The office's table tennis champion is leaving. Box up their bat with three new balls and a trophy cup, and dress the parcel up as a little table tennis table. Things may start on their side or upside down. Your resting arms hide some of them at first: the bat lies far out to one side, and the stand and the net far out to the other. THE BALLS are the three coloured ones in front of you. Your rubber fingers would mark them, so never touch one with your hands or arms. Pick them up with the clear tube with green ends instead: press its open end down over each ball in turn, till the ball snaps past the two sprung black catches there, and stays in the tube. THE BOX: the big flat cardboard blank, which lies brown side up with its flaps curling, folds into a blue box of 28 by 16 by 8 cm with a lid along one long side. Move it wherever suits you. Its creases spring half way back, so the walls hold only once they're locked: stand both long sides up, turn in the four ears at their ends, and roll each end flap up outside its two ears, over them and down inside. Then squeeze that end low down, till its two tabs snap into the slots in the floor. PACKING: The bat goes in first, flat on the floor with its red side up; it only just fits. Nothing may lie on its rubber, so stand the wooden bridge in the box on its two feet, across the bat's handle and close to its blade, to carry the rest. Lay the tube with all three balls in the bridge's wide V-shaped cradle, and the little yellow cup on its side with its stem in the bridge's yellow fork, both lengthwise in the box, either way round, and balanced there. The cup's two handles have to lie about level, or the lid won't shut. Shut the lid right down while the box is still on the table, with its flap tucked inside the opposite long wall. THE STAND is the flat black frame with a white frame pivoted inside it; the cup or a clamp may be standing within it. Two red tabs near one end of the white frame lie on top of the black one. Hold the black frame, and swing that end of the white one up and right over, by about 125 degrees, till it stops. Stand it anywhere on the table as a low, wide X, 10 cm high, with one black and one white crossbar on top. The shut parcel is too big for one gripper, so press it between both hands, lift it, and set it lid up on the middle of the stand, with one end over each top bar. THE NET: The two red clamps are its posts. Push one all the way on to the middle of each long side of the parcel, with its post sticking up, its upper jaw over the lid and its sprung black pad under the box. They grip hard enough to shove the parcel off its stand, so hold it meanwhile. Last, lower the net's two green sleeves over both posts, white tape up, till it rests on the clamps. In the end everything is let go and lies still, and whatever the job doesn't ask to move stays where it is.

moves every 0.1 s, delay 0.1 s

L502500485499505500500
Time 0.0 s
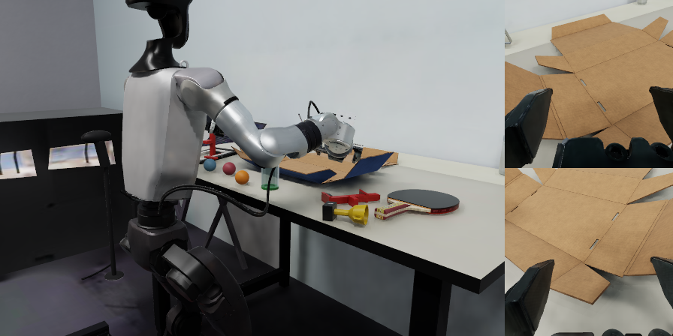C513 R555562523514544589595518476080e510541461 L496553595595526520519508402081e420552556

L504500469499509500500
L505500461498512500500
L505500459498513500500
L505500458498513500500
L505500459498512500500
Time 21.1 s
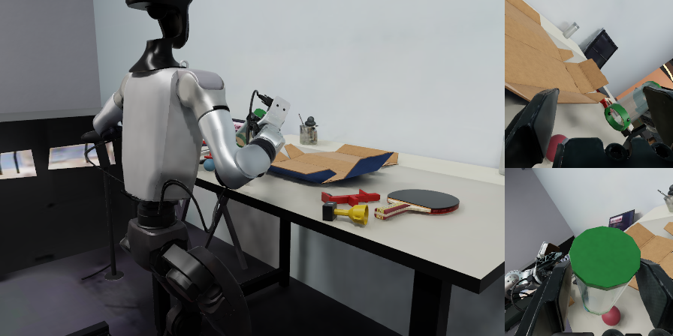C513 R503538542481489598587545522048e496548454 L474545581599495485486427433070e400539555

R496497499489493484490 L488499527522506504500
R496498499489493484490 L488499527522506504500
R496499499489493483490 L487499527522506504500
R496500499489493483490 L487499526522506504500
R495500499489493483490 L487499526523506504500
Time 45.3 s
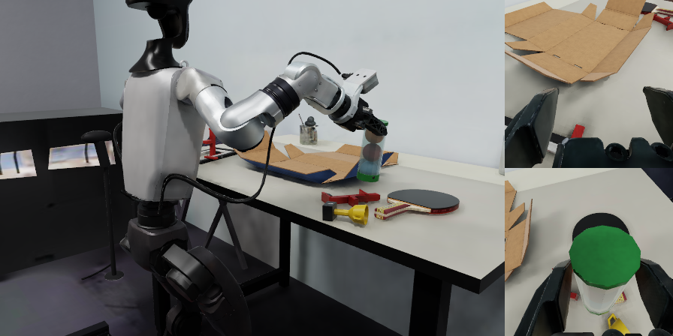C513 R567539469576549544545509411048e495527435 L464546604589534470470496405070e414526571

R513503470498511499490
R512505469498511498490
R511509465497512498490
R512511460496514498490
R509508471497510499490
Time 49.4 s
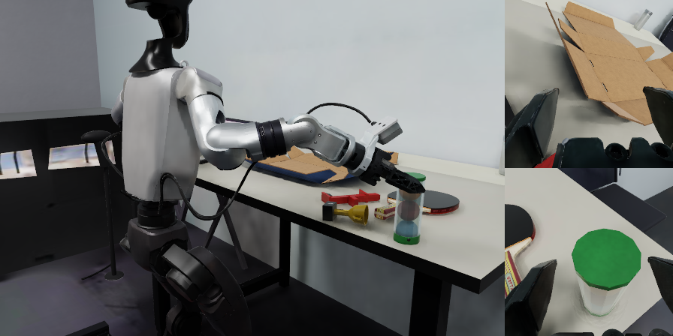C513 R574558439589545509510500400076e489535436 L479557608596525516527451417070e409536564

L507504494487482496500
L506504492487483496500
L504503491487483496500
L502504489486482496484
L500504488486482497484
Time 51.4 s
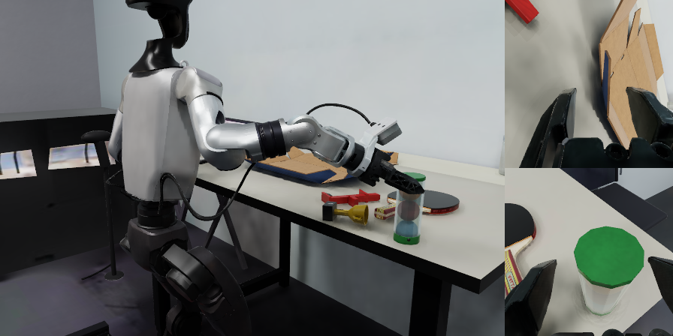C513 R574558439589545509510500401076e489535436 L480566588567551554561421498040e413557542

L502498497
L502498498
L503498497
L502498497
L502498498
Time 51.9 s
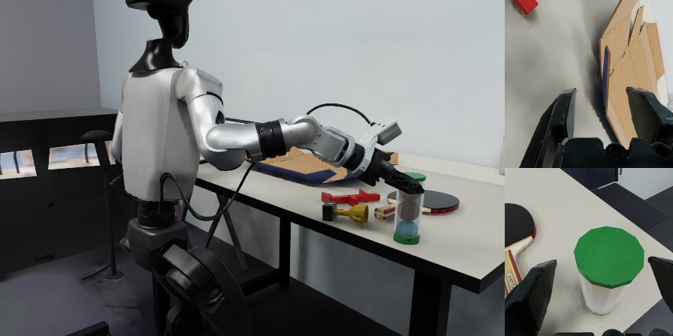C513 R574558439589545509510500401076e489535436 L480565588567551554561421499040e414558541

L502499498
L501500498
hold
hold
hold
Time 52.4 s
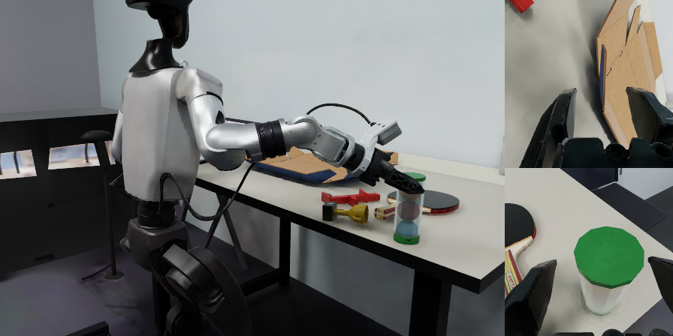C513 R574558439589545509510500401076e487535435 L481565588568550554561421498040e416558542

hold
R489490499 L509503508501500501500
R478479498 L518506515503501501500
R479477499 L517508515503500501500
R479473502 L515513514501500502490
R476472500 L516514515500500501490
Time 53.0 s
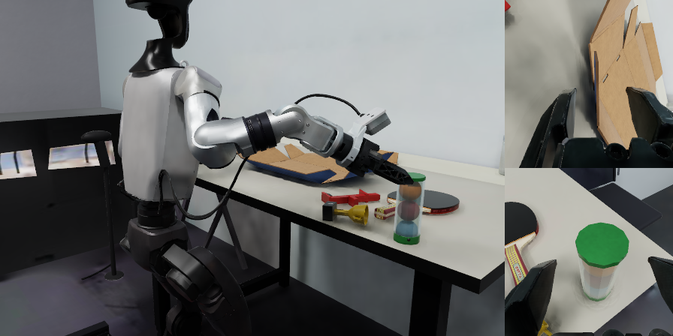C513 R566551438589546508510498400076e483534433 L487567593568549555561421495034e420558545

R480477500 L513511512500500500494
R489483514503499501500 L510511510500499500489
R495489526504499502500 L511509510500500500490
R497494536505498503500 L510504509500500500483
R500497541504497503500 L505502505500500501488e508501501
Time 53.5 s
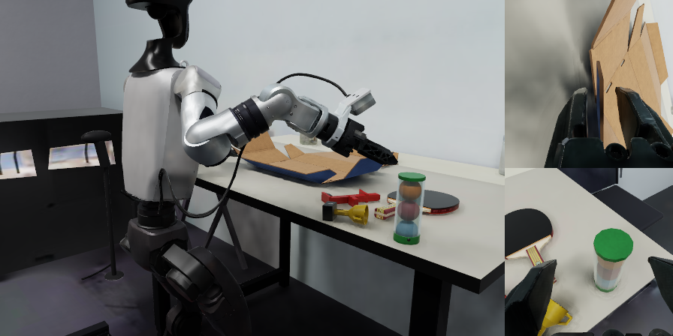C513 R562545445588546510510502401076e483533433 L492571596568550554561421496017e424558547

R500501530503498503500 L502499502501500500493e505501498
R500503532502498504500 L501498502
R501503535503498505500 L500497503
R501502531503497504500 L501497502
R500504531503498504500 L501497502501500500500
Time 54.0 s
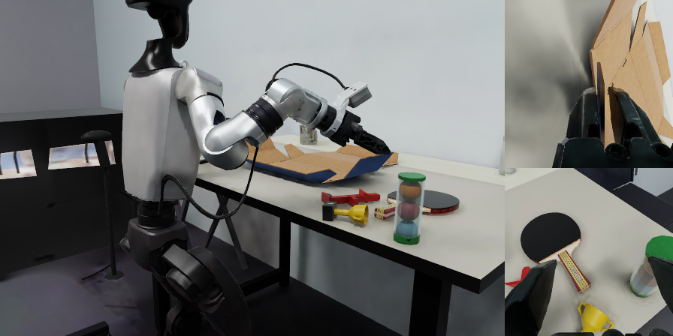C513 R564544460586548514512507401076e491536437 L493571596567550555562422495010e426558547

R501503535503498504500 L501497501
R501501532503498503500
R501502532503498504500 L501498500504502503490
R501503535504498505500 L502496499506505505490
R501501530503498504500 L503496499506505505500
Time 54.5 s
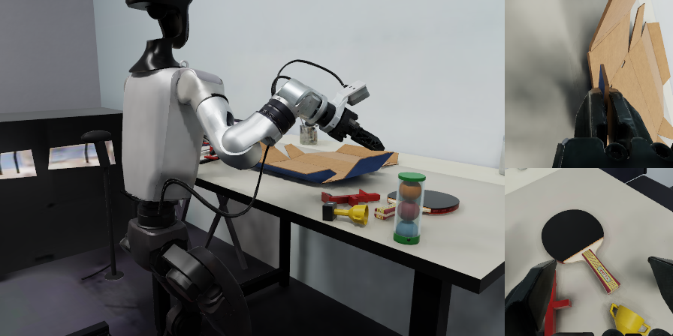C513 R565543474585550518514512402076e497536441 L493570597567550555564423491002e426558548

R500505530504498505500 L504496498507506506500
R499506534505498505500 L505495497509507507500
R499504528504498504500 L504496497507506506499
R497508528505498506500 L504496497508506507499
R496508533506498507500e512509521 L505495496509507508499
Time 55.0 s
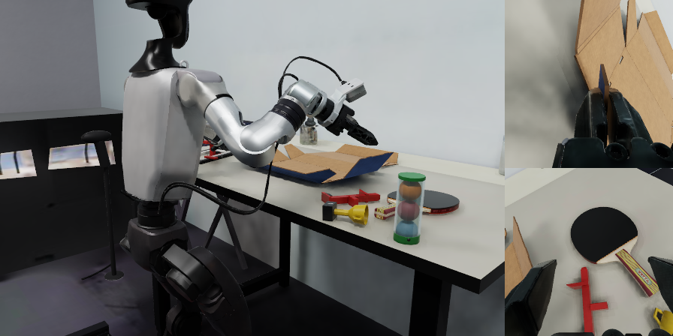C513 R565544486582553522516517403076e504538448 L494569596567550555569431479002e426557551

R494507542509497508500e513511527 L505494496512509510499
R491511541509496509500 L505495496512509510499
R488512539509496509500 L501495492513510511499
R487512540510495509500 L497495488514510512499
R485512540512495509500 L494495484515511513499
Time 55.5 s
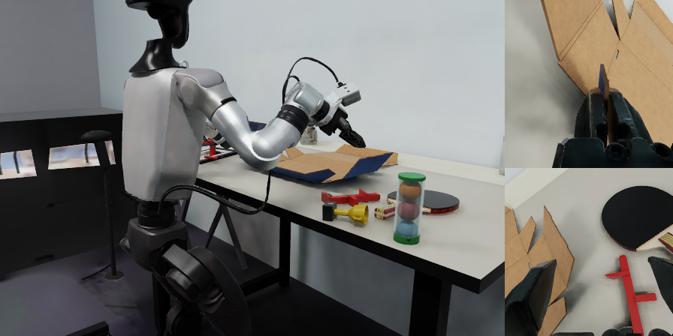C513 R561547503575557534517533407076e507542457 L495567594567550555574448457002e424555554

R483513539513494510500 L493496483515511513499
R482513538513495510500 L486497480512508510499
R482511538513494509500 L480499478509506508499
R482511539513494509500 L473499476505503504499
R482510538513495509500 L469499476503501502499
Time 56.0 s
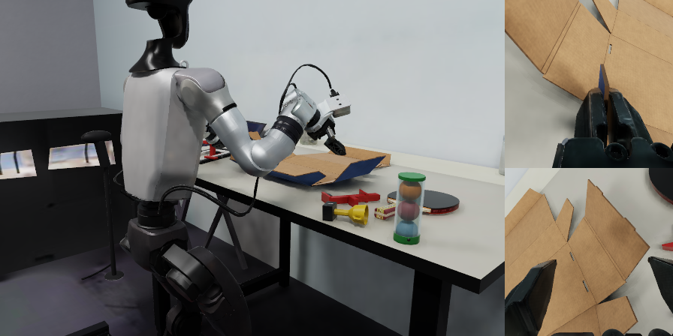C513 R552553521561559553517555418076e504548466 L487566584567550555574466441002e415553551

R488506526509496506500 L478499484
R491509520506497503500 L477499486
R493512519504497502500e490510515 L472500483
R494511516503498502500e490509516 L477499486
R496512511 L479499487
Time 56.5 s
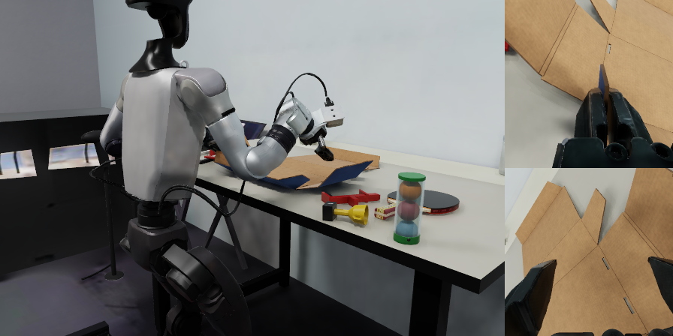C513 R548558529556558559515563424076e501552471 L477566577567550555574466442002e405551545

R499510507 L479500487
R497512509 L477500485
R496508509 L486499491
R496505508 L488500493
R496504507 L488501493
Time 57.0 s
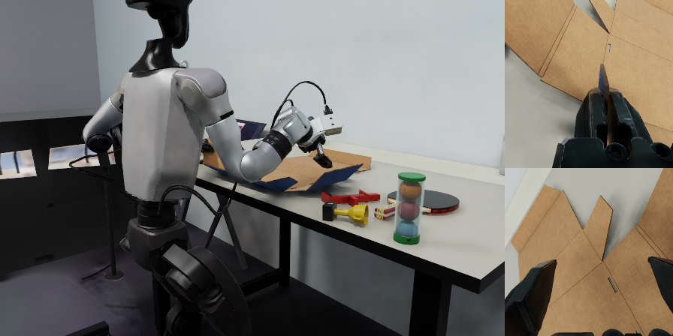C513 R549561530557557558515563424076e498554473 L470565572567549556574467441002e397547538

R496504507e496503508 L487500492500498500499
R496503507e496503509 L489500493
R497502506 L491500494
R498499506 L491501494e490488497
R497500507 L492501494e490488498
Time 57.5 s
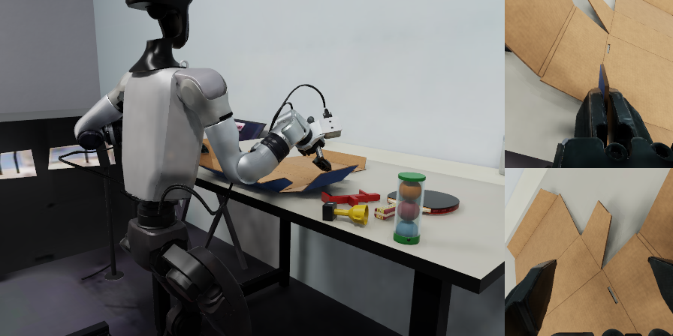C513 R549563530557558558515563423076e497555474 L466565570566549557574468442002e393544533

R497500508 L491501493
R497500507 L494501494
R496500507 L496501496
R496499507 L498501498
R496499507 L497501498
